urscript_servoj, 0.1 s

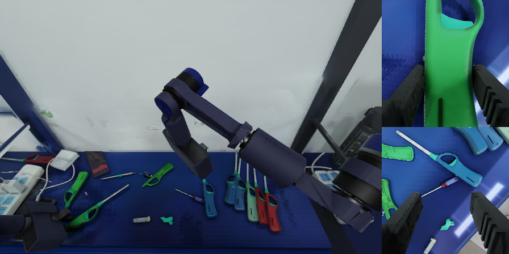R joints 14 109 37 -49 29 110 102, 635 -10 214, 17 -21 -96, -79 -61 -1, 38. L joints 41 61 -68 -102 -42 77 20, 537 415 22, 33 -34 -88, -72 -69 0, 34. Base. Camera 295 0 693, 74 1 -67, 0 -100 -1
servoj([0.2458, 1.9012, 0.6471, -0.8596, 0.5129, 1.9211, 1.7882]) # right
rq_move(137) # right
servoj([0.7240, 1.0728, -1.1914, -1.7815, -0.7406, 1.3429, 0.3573]) # left
rq_move(148) # left
set_base([0.000, 0.000, 0.0000])

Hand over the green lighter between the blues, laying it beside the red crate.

rq_move(135) # right
servoj([0.7246, 1.0752, -1.1895, -1.7757, -0.7383, 1.3381, 0.3597]) # left
rq_move(255) # left
set_base([0.000, 0.000, 0.0001])
